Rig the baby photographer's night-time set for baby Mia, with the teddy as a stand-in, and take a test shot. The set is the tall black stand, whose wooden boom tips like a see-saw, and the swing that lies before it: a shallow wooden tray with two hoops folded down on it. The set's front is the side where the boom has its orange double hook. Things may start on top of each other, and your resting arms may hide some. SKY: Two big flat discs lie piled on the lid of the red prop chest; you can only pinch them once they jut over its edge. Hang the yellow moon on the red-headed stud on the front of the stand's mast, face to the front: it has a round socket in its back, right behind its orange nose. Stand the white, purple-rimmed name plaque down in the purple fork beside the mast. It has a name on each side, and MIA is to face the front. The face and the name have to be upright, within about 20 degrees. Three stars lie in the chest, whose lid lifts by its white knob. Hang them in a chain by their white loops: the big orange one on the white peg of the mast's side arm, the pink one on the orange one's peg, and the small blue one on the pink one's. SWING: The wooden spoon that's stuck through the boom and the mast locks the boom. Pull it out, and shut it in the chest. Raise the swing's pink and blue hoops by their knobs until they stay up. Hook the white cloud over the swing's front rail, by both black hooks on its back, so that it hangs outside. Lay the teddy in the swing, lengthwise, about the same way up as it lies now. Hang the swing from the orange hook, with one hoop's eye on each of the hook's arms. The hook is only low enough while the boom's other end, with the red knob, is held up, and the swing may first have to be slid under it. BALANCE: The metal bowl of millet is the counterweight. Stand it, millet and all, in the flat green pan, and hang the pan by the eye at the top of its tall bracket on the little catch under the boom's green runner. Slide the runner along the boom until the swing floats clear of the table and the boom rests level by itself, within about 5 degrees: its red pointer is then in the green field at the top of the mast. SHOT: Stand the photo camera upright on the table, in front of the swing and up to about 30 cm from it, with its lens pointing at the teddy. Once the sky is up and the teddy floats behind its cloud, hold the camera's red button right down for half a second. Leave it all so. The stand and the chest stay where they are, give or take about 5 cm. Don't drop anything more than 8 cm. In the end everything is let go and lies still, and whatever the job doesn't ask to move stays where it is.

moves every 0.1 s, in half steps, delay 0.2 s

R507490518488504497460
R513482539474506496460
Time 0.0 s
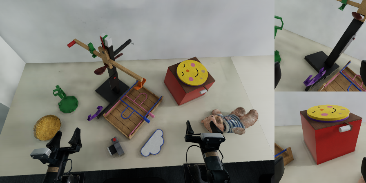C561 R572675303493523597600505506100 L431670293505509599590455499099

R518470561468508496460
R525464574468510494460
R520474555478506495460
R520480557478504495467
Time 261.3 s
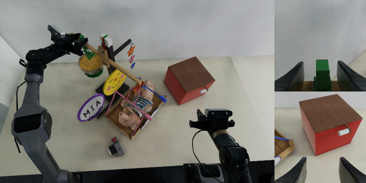C561 R572656310494553584600501506040 L438636392564513576577501436040

hold
hold
hold
hold
hold
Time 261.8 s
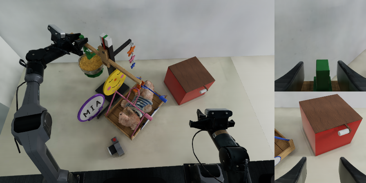C561 R572656310494553584600501506040 L438636392564513576577501436040

hold
hold
hold
hold
hold
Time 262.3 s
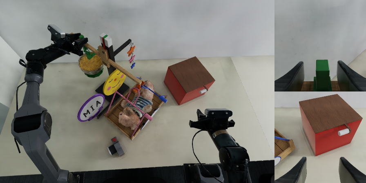C561 R572656310494553584600501506040 L438636392564513576577501436040

hold
hold
R482508493499484488526 L483498481
R465518486499468478526 L469494460
R449528479500452466512 L458498439494496504500
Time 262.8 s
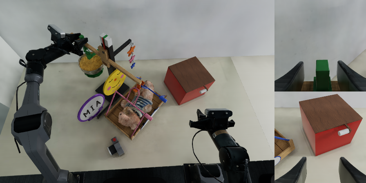C561 R572657310494553584600501507047 L438636392563513576577501436040

R443532476501444458500 L461504427490494503500
R442534474501440456500 L472520408475484508500
R442532474503438456500 L481538393463474514500
R442534472505438456500 L486550385459466513500
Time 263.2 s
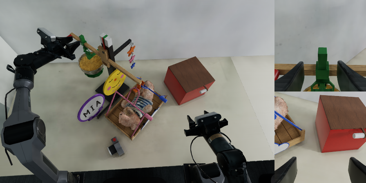C561 R564661307481555581593485532066 L431633382560516579579501439040

R444536472505436456500 L482552387461462513500
R444536470507436458500 L483556387467462512500
R444534470507436458500 L485558387471464510500
R444534470509436460500 L487558387475464508500
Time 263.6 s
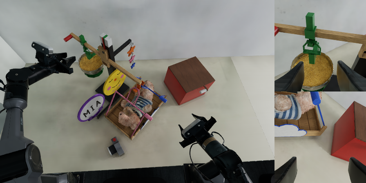C561 R555666303467560573570464561066 L429637361544537582589497454040

R444534470509436460500 L485556387479464509500
R446538468509436458500 L485556389484466507500
R446540468509436458500 L483556389485468507500
R446540468509438460500 L483558389490470505500
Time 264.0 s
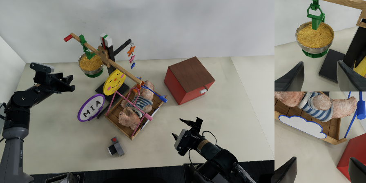C561 R546671298456566561535449579066 L427643341524550583596498473040

R446538468509438460500 L483558389494470506500
R444538468511436461500 L481558391498472506500
R444536466513436461500 L479558392500472504500
R442534468515434461500 L480554402502476504500
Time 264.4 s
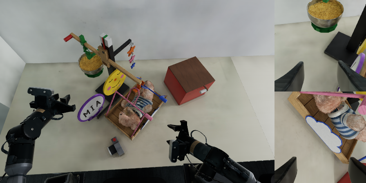C561 R537677293451573547493443582066 L426651321508555583600501491040

R440530470514436463500 L482550413504480502500
R436526474516436463500 L487534447502488502500
R434524474518436465500 L496524476
R431524475518436465500 L500516494
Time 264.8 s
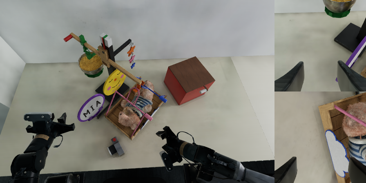C561 R528683288454582535452444568066 L423657304495552585600503504040

R429524477518436465500 L502514500
R427526477520434465500 L502514500
R425526477520436465500 L502514500
R425528479522436465500 L502512500
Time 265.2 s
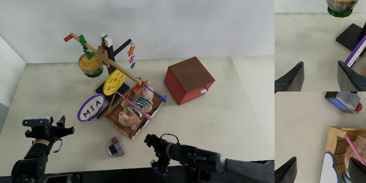C561 R517688284461588526422453541066 L422658302493551586600503506040

R423528481522436463500 L502508500
R425532481525436462500 L502506502
R427534483525438460500
R427534483525440458500
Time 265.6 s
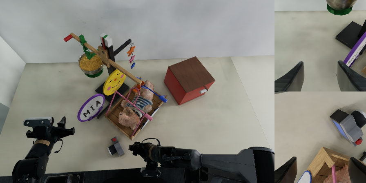C561 R504693281469592524406467504066 L423659302494552585600503506040

R427534485525440458500
R433532487525444460500
R439530490525448462500
R464520496516466473500
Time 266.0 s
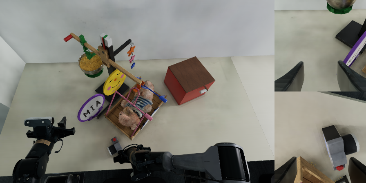C561 R489698278480594527406489469066 L423660302494553585600503506040

R486510499509482483500
R502504500505494490500
R504502500504498494500
R504502498502498494500
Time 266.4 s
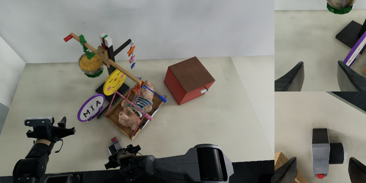C561 R482701277486594530412503452066 L423660302494552585600503506040

R504502498
hold
hold
hold
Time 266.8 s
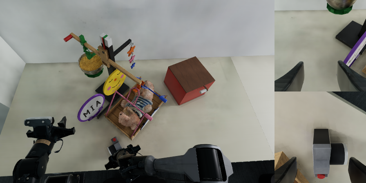C561 R483701276488594531413505452066 L423660302494552585600503506040

hold
hold
R495522508
R493538514
R489546515
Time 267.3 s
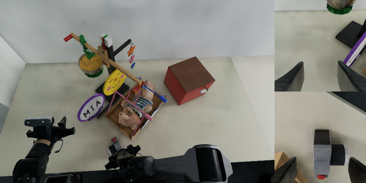C561 R483702276489594531413506451066 L423660302494552585600503506040

R493534512
R497528512
R499528512
R499528512
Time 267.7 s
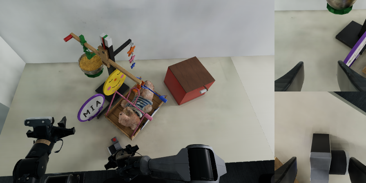C561 R481707277489594532414507449066 L423660302494552585600503506040

R501526510
R501524510
R501522510
R501522510
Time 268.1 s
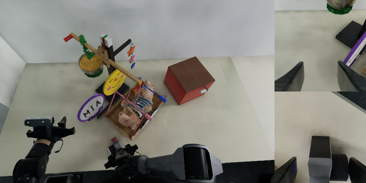C561 R481711278489594532414507449066 L423660302494552585600503506040

R503520510
R503516508
R506510506
R506506504
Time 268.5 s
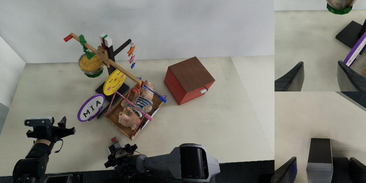C561 R480713279489594532414507449066 L423660302494552585600503506040

R506506504
R506506504
R506506504
R504504502500502500460
R502502502500500500460
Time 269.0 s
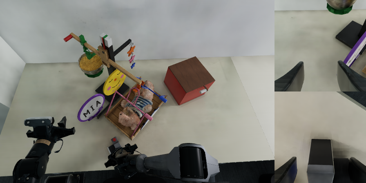C561 R480714280489594532414507450066 L423660302494552585600503506040

R500500500500500500460
R500500500500500500469
R500500500500500500471
R500500500500500500471
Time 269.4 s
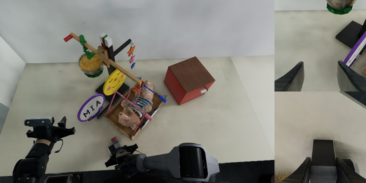C561 R481714280489594532413507450030 L423660302494552585600503506040

R500500500500500500471
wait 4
R504476496
R507452490500500504490
R524438466497498512490
R540430443495498520490
R555436422490500523490
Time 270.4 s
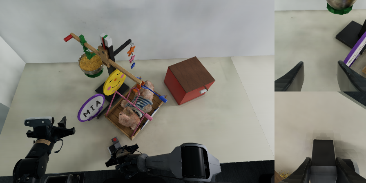C561 R482712279488594531413506451030 L423660302494552585600503506040

R562442414486506527490
R571448423484518523490
R500500500500500500490
R500500500500500500490
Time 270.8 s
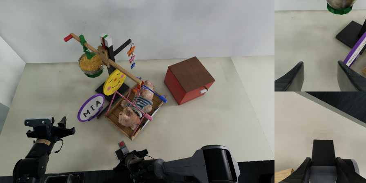C561 R492706273485594530412501452030 L423660302494552585600503506040

R470508492500488498490
R468496494500490502490
R472490494498494506490
R480488495498496506490
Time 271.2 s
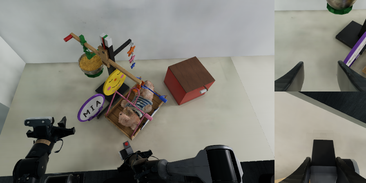C561 R495707273487594530411502455030 L423660302494552585600503506040

R482488495
R484488495
R484488495
R488490495
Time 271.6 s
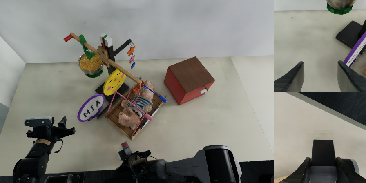C561 R494707272486595529412501453030 L423660302494552585600503506040

R492492497
R494494498
R494496500
R496496500
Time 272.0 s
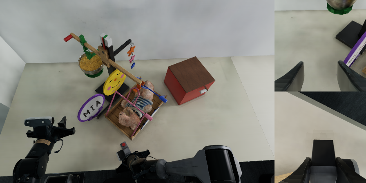C561 R493706272485594529412501452030 L423660302494552585600503506040

R496496500
R498496500
hold
hold
hold
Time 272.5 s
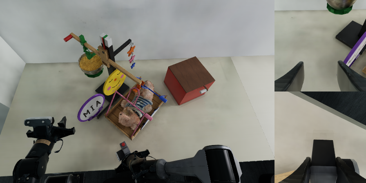C561 R492706272484594529412500452030 L423660302494552585600503506040

hold
R508502499504488502490
R514504497506476504490
R522506495510462505490
R528510496514454503490
R532512496516448503490
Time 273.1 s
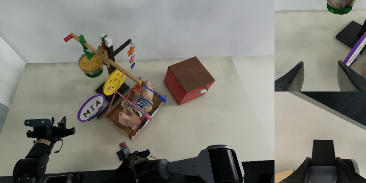C561 R493705272479594528414496449030 L423660302494552585600503506040

R530512496516448503490
R528510498514448505490
R528510498514448505490
R544510505512464501490
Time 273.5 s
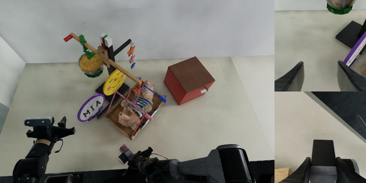C561 R497706271468591527430496429030 L423660302494552585600503506040

R555510510508478497490
R569510521501502492490
R576510527497520488490
R582512528493534485490
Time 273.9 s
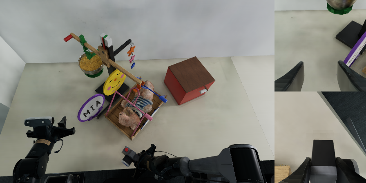C561 R503706272461589525442497419030 L423660302494552585600503506040

R586512528491538481490
R584514528493540482490
R580514527493540482490
R571514525493542485490
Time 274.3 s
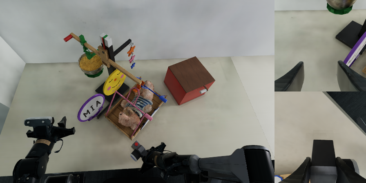C561 R513706276469591527427496431030 L423660302494552585600503506040

R565514524495544486490
R557514522495544488490
R551512521497544488490
R547512519499544488490
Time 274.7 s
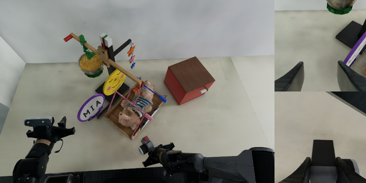C561 R522706279480594529413497451030 L423660302494552585600503506040

R543510519499546490490
R539508521501546490490
R537508522501544488490
R536510524501544488490
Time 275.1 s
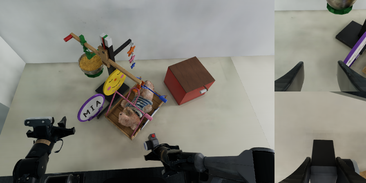C561 R526706282489595530403497476030 L423660302494552585600503506040

R536510524501544488490
R539510523501544488490
R539508523501544486490
R539508523501544486490
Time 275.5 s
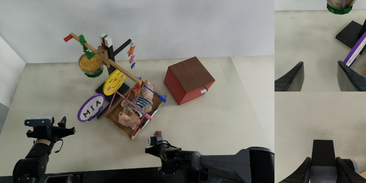C561 R529707285498595531400497503030 L423660302494552585600503506040

R539508521499544488490
R539508519499544488490
R539508517499544488490
R533508510499530488490
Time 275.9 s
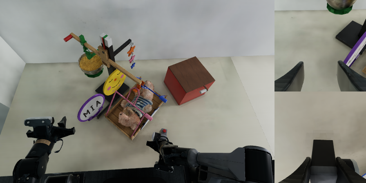C561 R532707288508595530404499528030 L423660302494552585600503506040

R533508510499528488490
R533508510497526488490
R533508510497528488490
R533508510497530488490
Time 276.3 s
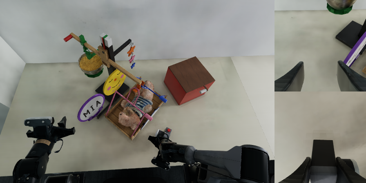C561 R534707290514595527411500546030 L423660302494552585600503506040

R534508508497530488490
R532508506497526488490
R528508504497514488490
R524508500499506488490
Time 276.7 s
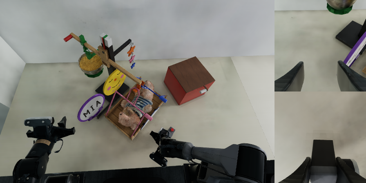C561 R536707292518595524420500560030 L423660302494552585600503506040

R522508499499502488490
R522506499499500488490
R520506499497498488490
R520506499497498488490
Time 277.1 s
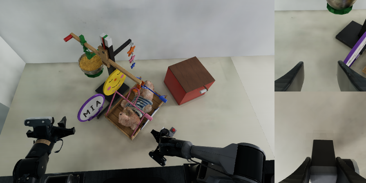C561 R537707293520595523424500565030 L423660302494552585600503506040

R518504499499498490490
R512504499498498494490
R506502500
R504502500
